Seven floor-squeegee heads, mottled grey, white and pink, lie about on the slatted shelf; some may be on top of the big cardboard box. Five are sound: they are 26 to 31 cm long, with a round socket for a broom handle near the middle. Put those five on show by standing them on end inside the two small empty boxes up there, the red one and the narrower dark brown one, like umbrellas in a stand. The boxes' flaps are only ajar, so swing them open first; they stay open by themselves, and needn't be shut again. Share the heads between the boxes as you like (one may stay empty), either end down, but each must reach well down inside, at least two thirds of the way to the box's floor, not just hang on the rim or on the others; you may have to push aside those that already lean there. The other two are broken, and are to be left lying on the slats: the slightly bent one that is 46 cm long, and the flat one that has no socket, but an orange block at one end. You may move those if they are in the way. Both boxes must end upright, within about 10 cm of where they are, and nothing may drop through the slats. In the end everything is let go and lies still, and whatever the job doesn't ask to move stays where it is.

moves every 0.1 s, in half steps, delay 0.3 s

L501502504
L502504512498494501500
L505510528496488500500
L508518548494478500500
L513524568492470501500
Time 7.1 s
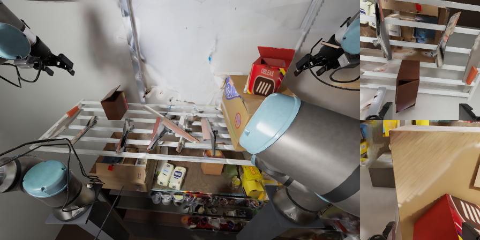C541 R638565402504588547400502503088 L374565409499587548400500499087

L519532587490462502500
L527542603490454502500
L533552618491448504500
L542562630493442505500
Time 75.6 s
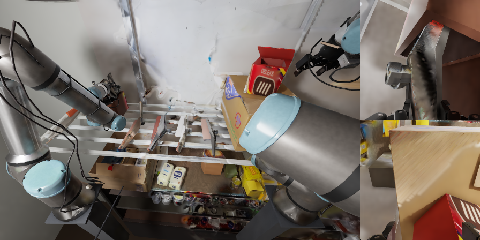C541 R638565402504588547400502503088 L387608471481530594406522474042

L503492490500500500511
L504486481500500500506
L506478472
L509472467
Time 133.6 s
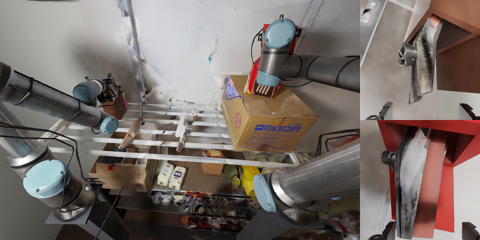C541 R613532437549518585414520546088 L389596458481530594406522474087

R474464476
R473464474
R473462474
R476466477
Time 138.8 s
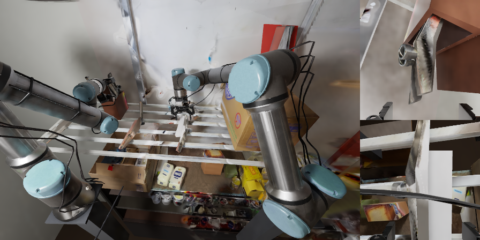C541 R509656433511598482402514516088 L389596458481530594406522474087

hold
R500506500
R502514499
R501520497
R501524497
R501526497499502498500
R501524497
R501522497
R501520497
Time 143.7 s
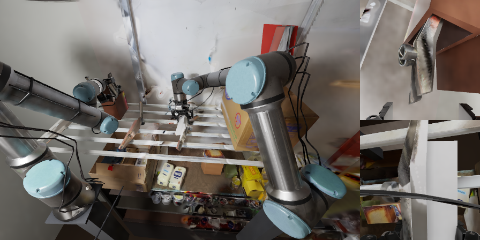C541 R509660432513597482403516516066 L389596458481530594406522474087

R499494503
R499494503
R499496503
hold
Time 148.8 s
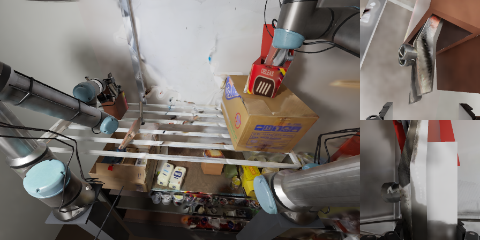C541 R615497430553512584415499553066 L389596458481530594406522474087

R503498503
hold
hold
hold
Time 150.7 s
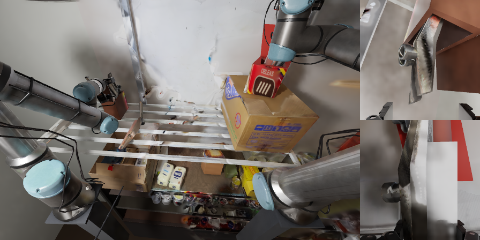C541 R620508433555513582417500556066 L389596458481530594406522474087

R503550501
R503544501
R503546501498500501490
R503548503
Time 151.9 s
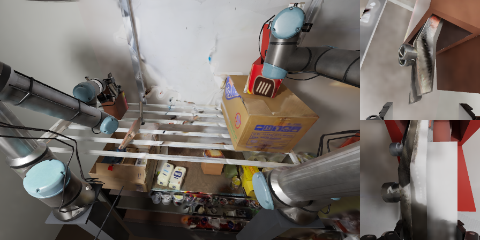C541 R621526434555516582417500556066 L389596458481530594406522474087

R503538503
R503536503
R501532504
R501530504
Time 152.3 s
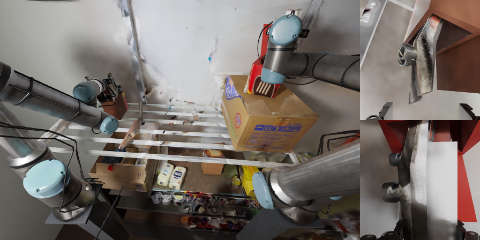C541 R621530434555517582417501556066 L389596458481530594406522474087

R501528504
R503526503
R503524501
R503520501
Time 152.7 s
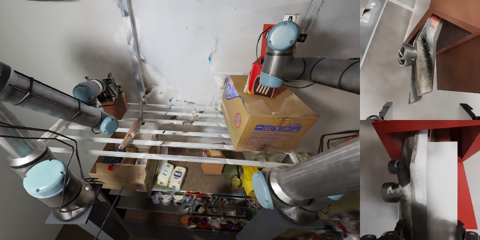C541 R621534435555517582417501556066 L389596458481530594406522474087

R503518501
R503518501
R503516501
R503516501
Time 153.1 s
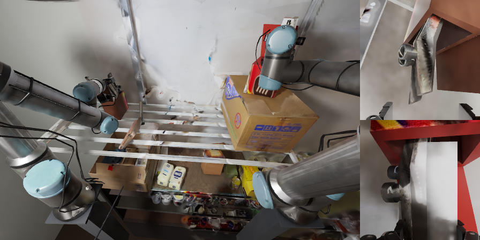C541 R621536435555517582417501556066 L389596458481530594406522474087

R501514502
R501512502
R500512500
R500512500
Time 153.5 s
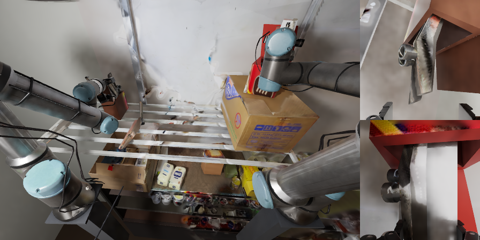C541 R621538436555517582417501556066 L389596458481530594406522474087

R502512499
R502512499
R502512499
R503512501
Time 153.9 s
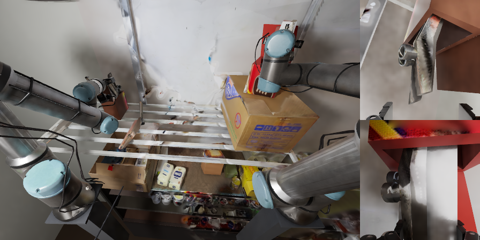C541 R621539436555517582417501556066 L389596458481530594406522474087

R503512501
R501512502
R500510500
R500508500
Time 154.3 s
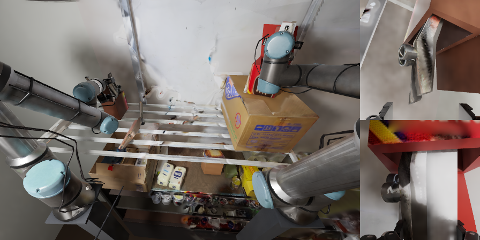C541 R622540436555517582417500556066 L389596458481530594406522474087

R500506500
R502504499
hold
hold
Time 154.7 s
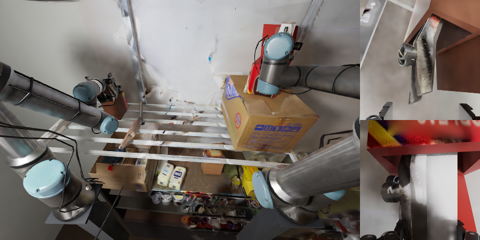C541 R622541436555517582417500556066 L389596458481530594406522474087

hold
hold
hold
hold
hold
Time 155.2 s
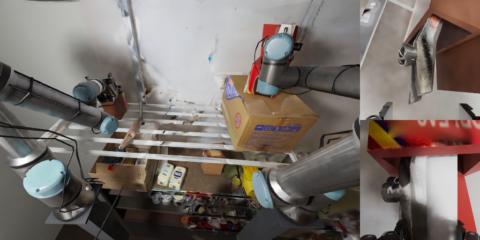C541 R622541436555517582417501556066 L389596458481530594406522474087

R500498500500500500522
R500498500500500500522
R498498501500500500522
R498498501500500500522
R498498501500500500517
hold
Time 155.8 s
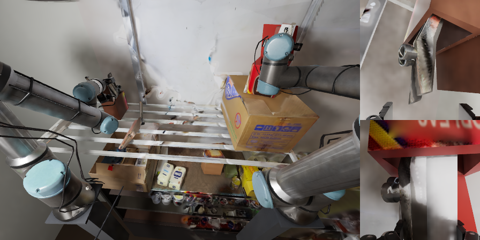C541 R622541436555517582417501556070 L389596458481530594406522474087

R495492491
R489486483
R484480476
R480476471
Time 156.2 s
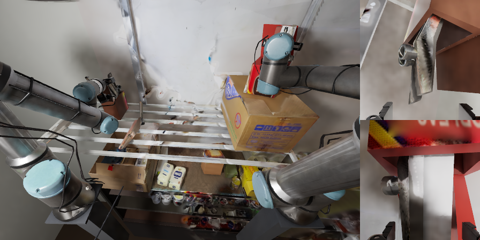C541 R622541436555517582417501556088 L389596458481530594406522474087

R479474467
R480474469
R479472467
R480472469
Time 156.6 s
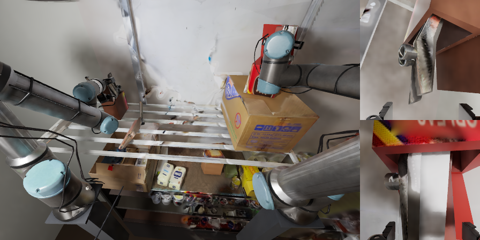C541 R620538433555517582417501556088 L389596458481530594406522474087

R480470469
R480470469
R481468467
R481470469
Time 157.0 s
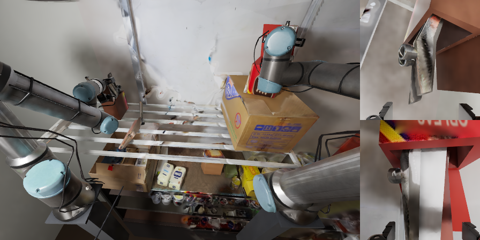C541 R617535429555517582417501556088 L389596458481530594406522474087

R486476475
R492484484
R495492491
R499496496
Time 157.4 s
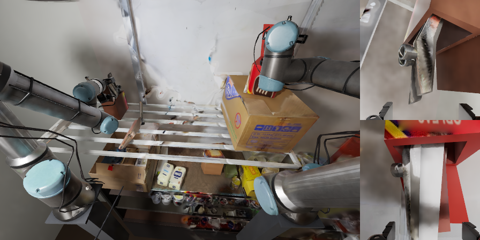C541 R615531426555517582417501556088 L389596458481530594406522474087

hold
hold
hold
hold
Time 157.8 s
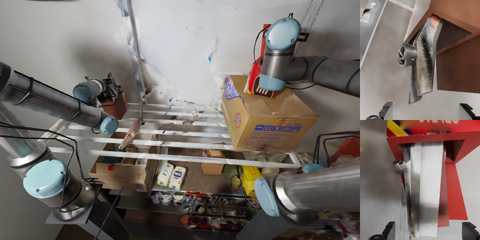C541 R614530425555517582417501556088 L389596458481530594406522474087

hold
hold
hold
hold
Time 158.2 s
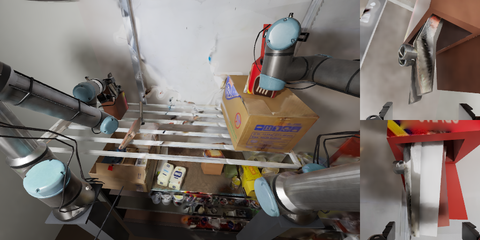C541 R614530424555517582417501556088 L389596458481530594406522474087

hold
hold
hold
hold
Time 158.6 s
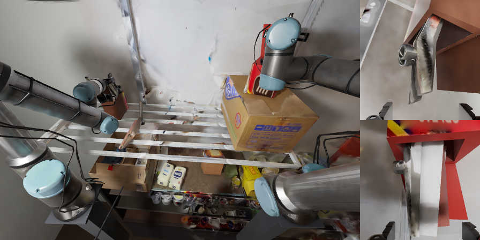C541 R614530424555517582417501556088 L389596458481530594406522474087

hold
hold
hold
hold
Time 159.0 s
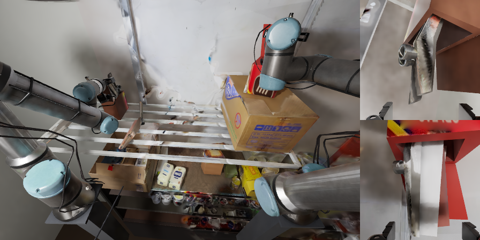C541 R614530424555517582417501556088 L389596458481530594406522474087

done
